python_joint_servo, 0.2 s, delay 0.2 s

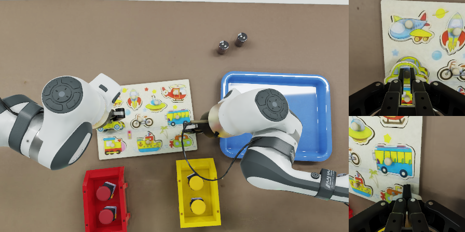R joints -46 65 79 -119 -56 132 54, 498 -65 19, -6 42 -90, 9 -90 -43, 2. L joints -13 12 -17 -120 6 133 -37, 525 183 47, -1 0 -100, 14 -99 0, 12. Camera 423 -11 867, 14 0 -99, 0 -100 1
right.servo_j([-0.797, 1.132, 1.374, -2.077, -0.984, 2.302, 0.940])
right.gripper.move(0.002)
left.servo_j([-0.225, 0.218, -0.302, -2.093, 0.104, 2.313, -0.641])
left.gripper.move(0.012)

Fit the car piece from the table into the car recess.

right.servo_j([-0.783, 1.135, 1.343, -2.079, -1.014, 2.330, 0.949])
right.gripper.move(0.001)
left.servo_j([-0.227, 0.224, -0.309, -2.085, 0.104, 2.320, -0.606])
left.gripper.move(0.000)
